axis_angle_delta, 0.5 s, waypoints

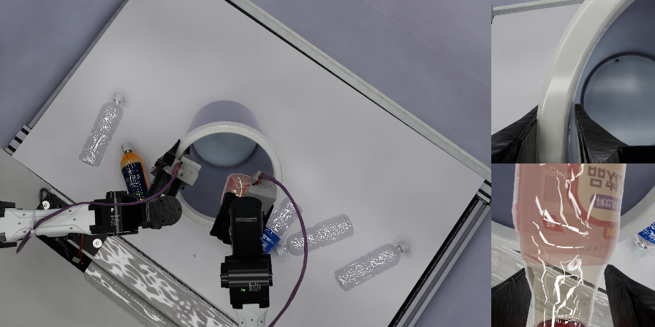R 275 -44 335, 36 41 -84, 36 -89 -28, 50. L 337 138 313, 95 22 -23, 15 -95 -29, 20. Camera 288 -70 1492, 8 6 -99, 59 -81 0

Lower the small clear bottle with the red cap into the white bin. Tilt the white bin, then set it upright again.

right position: 0.1 0.1 -0.5; rotation: -0.63 0.78 0.00 0.7; gripper: 0.7
left position: -0.1 -0.1 0.0; rotation: 0.54 -0.75 0.38 0.3; gripper: 0.0
